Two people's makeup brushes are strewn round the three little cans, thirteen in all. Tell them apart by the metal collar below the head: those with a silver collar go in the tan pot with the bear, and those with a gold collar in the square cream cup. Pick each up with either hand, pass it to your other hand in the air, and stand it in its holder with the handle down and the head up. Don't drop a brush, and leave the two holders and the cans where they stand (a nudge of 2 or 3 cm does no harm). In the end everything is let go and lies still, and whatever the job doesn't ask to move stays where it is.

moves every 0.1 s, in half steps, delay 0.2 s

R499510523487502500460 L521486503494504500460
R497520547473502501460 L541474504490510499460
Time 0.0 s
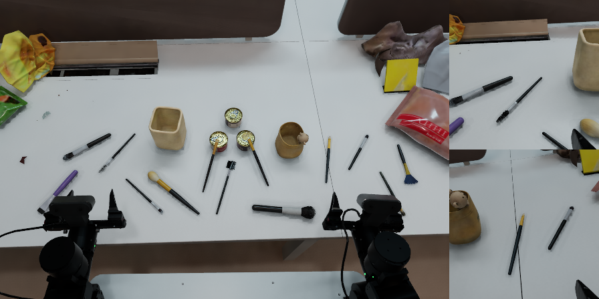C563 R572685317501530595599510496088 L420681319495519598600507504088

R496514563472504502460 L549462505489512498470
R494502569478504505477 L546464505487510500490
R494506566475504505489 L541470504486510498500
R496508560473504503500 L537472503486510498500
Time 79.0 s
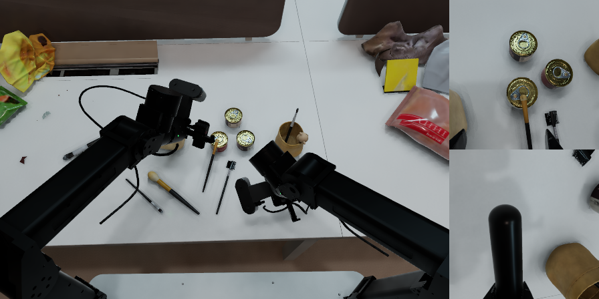C563 R529688326499592540465462586016 L484670355540575553587486453052

R495476530535466490490 L556478477492510501500
R497476529533466492490 L558478479492510501500
R495476527535466493490 L557478480492510501500
R495476527535466493490 L555480479492510501500
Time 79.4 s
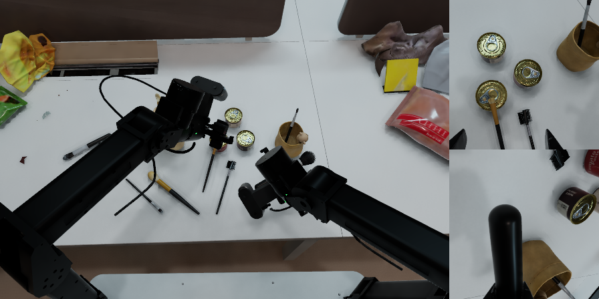C563 R529685329494584553448451570016 L493666352543577547584485448052

R495476527536468492490 L556480477492512501500
R493476526536468492490 L556478477493512499500
R492476525535468493490 L556478477493512499500
R492476525535466493490 L555478479492510501500
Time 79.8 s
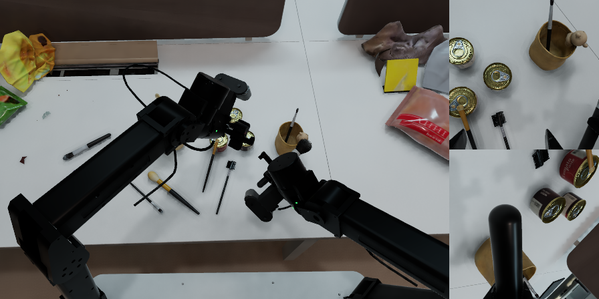C563 R528682333483572567432442545016 L506662348547579539579482441052

R492476522535466493490 L551482480492510501500
R490476521536466494490 L547484479490512502500
R492474519535466496490 L541490483492512501500
R492474519536466494490 L540496484492512501500
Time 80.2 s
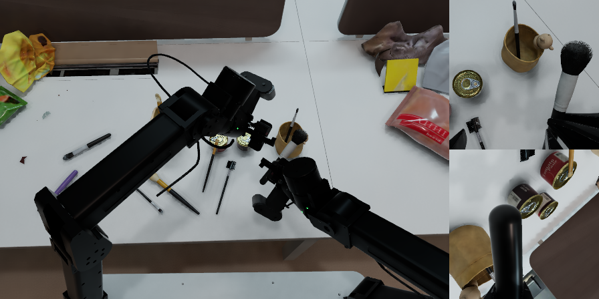C563 R528680336471560575423440519016 L517658345550581532574480436052

R491474516536466494490 L535504490492512501500
R490476515536466494490 L532512493492512501500
R491474513536466494490 L524518497493512502500
R491474513536466494490 L520518498493512502500
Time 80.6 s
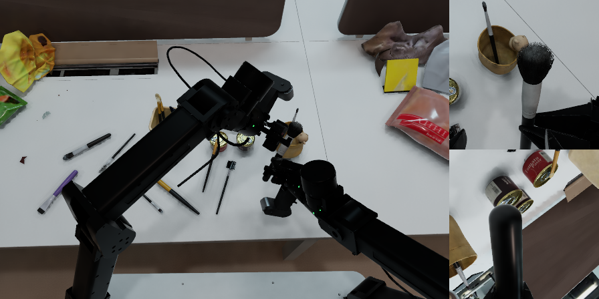C563 R527679338459549577419441495016 L524659343552582525570476432052

R491476511536466494490 L516518500496508502500
R491478511536466494490 L513518500
R491478511536468494490 L510514503
R491476511532470496490 L512510505
